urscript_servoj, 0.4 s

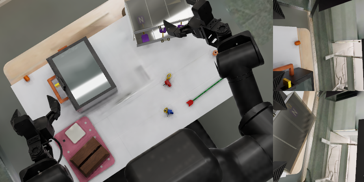R joints 13 -10 -20 -118 2 43 35, 484 -346 147, 79 20 -58, 25 -97 0, 108. L joints 15 10 4 -122 6 48 -7, 473 237 119, 79 -10 -60, -12 -99 0, 108. Camera 145 22 1338, 14 -9 -99, -54 -84 0
servoj([0.2314, -0.1767, -0.3411, -2.0578, 0.0436, 0.7586, 0.6157]) # right
rq_move(0) # right
servoj([0.2659, 0.1773, 0.0660, -2.1329, 0.1080, 0.8406, -0.1218]) # left
rq_move(0) # left

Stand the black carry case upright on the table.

servoj([0.2208, -0.2497, -0.2395, -2.1375, 0.0789, 0.8851, 0.6658]) # right
rq_move(69) # right
servoj([0.2914, 0.2910, 0.0422, -2.1395, 0.0900, 0.8109, -0.2063]) # left
rq_move(62) # left
